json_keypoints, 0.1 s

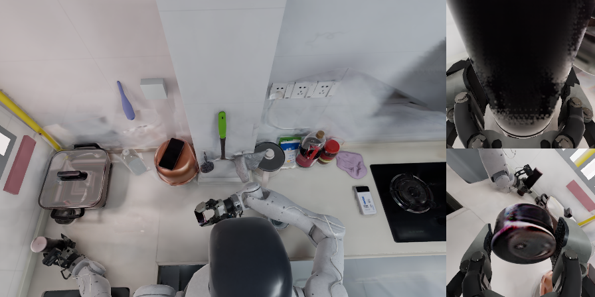R 301 134 266, -34 94 0, 72 26 64, 68. L 251 833 68, 57 82 1, 82 -57 1, 83. Camera 76 33 1307, 46 -1 -89, -4 -100 -1
{"right": {"points": [342.5, 21.1, 265.8, 269.8, 122.3, 237.4, 332.7, 145.4, 293.9]}, "left": {"points": [182.1, 734.7, 66.0, 293.1, 803.4, 68.1, 208.8, 862.6, 67.0]}}

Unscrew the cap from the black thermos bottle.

{"right": {"points": [342.4, 21.1, 265.9, 284.3, 127.6, 250.6, 318.1, 140.0, 280.9]}, "left": {"points": [180.0, 732.8, 61.9, 306.4, 790.8, 62.6, 191.3, 871.4, 61.8]}}
